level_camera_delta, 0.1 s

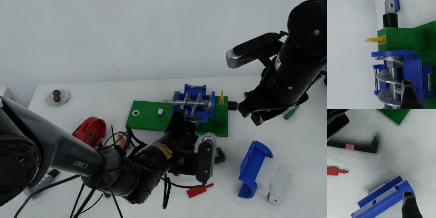R 167 368 337, -3 97 25, 90 -9 42, 36. L 43 464 385, 53 36 77, -10 93 -36, 35. Camera 547, -4 72 69, 100 5 0

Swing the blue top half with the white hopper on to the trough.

R526524446488461498510 L500500500500500500501
